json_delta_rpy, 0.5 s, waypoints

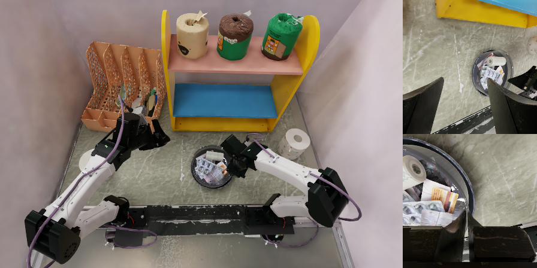R 168 -155 61, 29 -3 -96, -49 -87 -12, 2. L 257 145 195, 67 -44 -59, -11 -85 51, 68. Camera -175 24 944, 52 -5 -85, -2 -100 4

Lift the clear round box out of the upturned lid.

{"right": {"position": {"x": 12.4, "y": -32.4, "z": 56.6}, "rotation": {"roll": -0.5, "pitch": 1.2, "yaw": 0.1}, "grip": 0.00}, "left": {"position": {"x": 0.1, "y": -0.1, "z": 0.2}, "rotation": {"roll": -0.1, "pitch": 0.0, "yaw": 0.0}, "grip": 0.75}}
